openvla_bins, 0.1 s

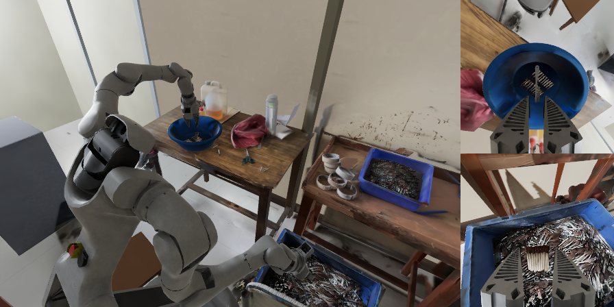R 335 516 1046, 47 47 75, 58 48 -66, 85. L -229 -178 1434, -1 56 83, -100 0 -1, 37. Camera 850, 0 -82 -58

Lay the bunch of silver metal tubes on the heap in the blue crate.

127 114 116 128 128 128 183 128 128 128 128 128 128 82
